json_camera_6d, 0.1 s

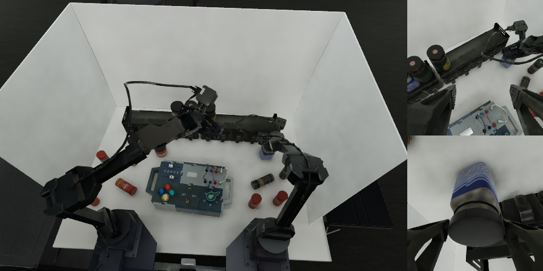R 332 47 1141, 17 17 97, -92 -34 22, 67. L 27 -54 782, 46 -16 87, 79 52 -32, 66. Camera 1096, 0 -54 -84
{"right": {"position": [0.332, 0.047, 1.141], "rotation": [-0.366, 0.926, -0.095, -0.915, -0.340, 0.217], "gripper": 0.067}, "left": {"position": [0.027, -0.054, 0.782], "rotation": [0.403, -0.841, -0.362, 0.792, 0.519, -0.323], "gripper": 0.066}}

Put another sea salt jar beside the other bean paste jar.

{"right": {"position": [0.333, 0.045, 1.144], "rotation": [-0.365, 0.926, -0.096, -0.915, -0.339, 0.217], "gripper": 0.063}, "left": {"position": [0.027, -0.054, 0.782], "rotation": [0.402, -0.841, -0.363, 0.792, 0.518, -0.323], "gripper": 0.067}}
